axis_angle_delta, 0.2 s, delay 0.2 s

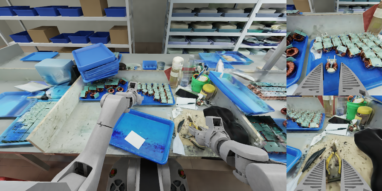R 259 -255 23, 75 0 -66, 0 -100 0, 46. L 509 70 28, 77 -15 -62, -18 -98 0, 53. Base. Camera -109 27 580, 75 1 -66, 1 -100 0

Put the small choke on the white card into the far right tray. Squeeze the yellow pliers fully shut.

right position: -0.4 0.0 -0.4; rotation: 0.01 1.00 -0.03 0.8; gripper: 6.2
left position: 0.0 0.0 0.0; rotation: -0.90 0.41 -0.12 0.1; gripper: 5.4
base: 0.0 0.0 0.0
